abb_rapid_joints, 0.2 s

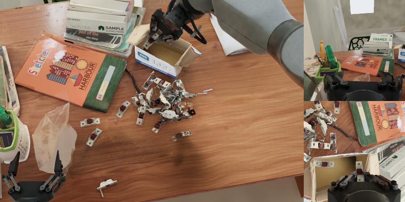R joints 32 74 -106 42 28 29 -40, 722 -97 83, 23 34 -91, 64 65 41, 16. L joints 98 -73 -35 -129 -11 17 1, 416 226 146, 95 -12 -27, -14 -99 -4, 89. Camera 117 11 1006, 41 -7 -91, -17 -98 0
T_ROB_R: MoveAbsJ [32.0,73.6,-105.9,42.2,28.3,28.8,-40.3], vmax, fine, tool0;
T_ROB_R: g_MoveTo 15.6;
T_ROB_L: MoveAbsJ [98.2,-73.1,-34.8,-129.1,-10.6,17.5,0.8], vmax, fine, tool0;
T_ROB_L: g_MoveTo 89.4;

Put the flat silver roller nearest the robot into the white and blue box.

T_ROB_R: MoveAbsJ [30.4,74.1,-106.2,40.8,27.8,29.1,-39.3], vmax, fine, tool0;
T_ROB_R: g_MoveTo 0.0;
